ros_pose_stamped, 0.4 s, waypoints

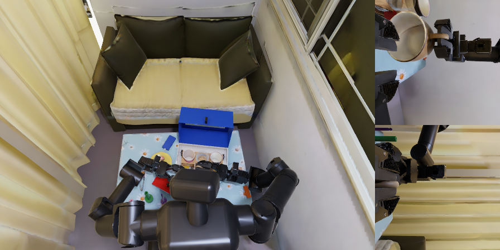R 345 -43 210, 24 96 11, 97 -25 0, 10. L 315 37 150, -25 -93 -26, -96 26 1, 32. Camera -143 45 1392, 54 -3 -84, -5 -100 1
right_pose: {position: {x: 0.3446, y: -0.0426, z: 0.2099}, orientation: {x: -0.527, y: -0.410, z: -0.587, w: 0.457}}
right_gripper: {position: 0.0103}
left_pose: {position: {x: 0.3153, y: 0.0368, z: 0.1501}, orientation: {x: 0.484, y: -0.630, z: 0.367, w: 0.484}}
left_gripper: {position: 0.0318}

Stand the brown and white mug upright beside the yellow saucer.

right_pose: {position: {x: 0.3455, y: -0.0432, z: 0.2110}, orientation: {x: -0.526, y: -0.409, z: -0.589, w: 0.456}}
right_gripper: {position: 0.0000}
left_pose: {position: {x: 0.3031, y: -0.0155, z: 0.1348}, orientation: {x: 0.484, y: -0.626, z: 0.373, w: 0.485}}
left_gripper: {position: 0.0316}
